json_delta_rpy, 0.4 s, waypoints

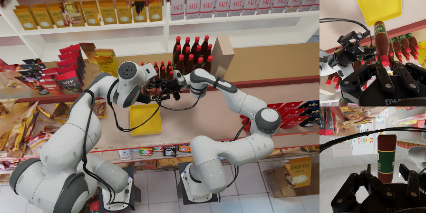R 444 -4 270, -26 96 0, -96 -26 1, 69. L 430 21 377, 42 -14 -90, 34 94 1, 21. Camera -161 -16 1234, 47 -3 -88, -8 -100 -1

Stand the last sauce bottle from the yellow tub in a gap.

{"right": {"position": {"x": -3.7, "y": -50.6, "z": -0.6}, "rotation": {"roll": -0.3, "pitch": -0.7, "yaw": 0.6}}, "left": {"position": {"x": 20.5, "y": -11.6, "z": 0.0}, "rotation": {"roll": 0.1, "pitch": -0.1, "yaw": -0.1}, "grip": 0.00}}
